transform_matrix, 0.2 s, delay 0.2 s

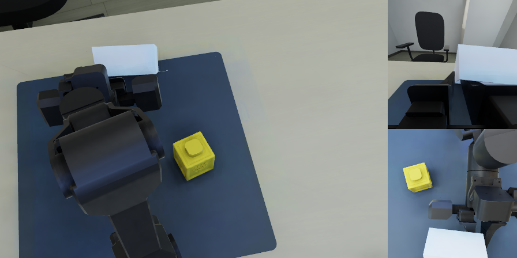R 351 -17 89, 96 -21 -20, -20 -98 7, 10. Camera -124 -5 702, 45 -17 -87, -34 -94 1
matrix: 0.212 -0.197 0.957 0.351 0.025 -0.978 -0.206 -0.017 0.977 0.067 -0.202 0.089; gripper: 0.010

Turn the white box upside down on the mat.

matrix: 0.267 -0.205 0.942 0.342 -0.007 -0.978 -0.211 -0.014 0.964 0.050 -0.263 0.084; gripper: 0.052
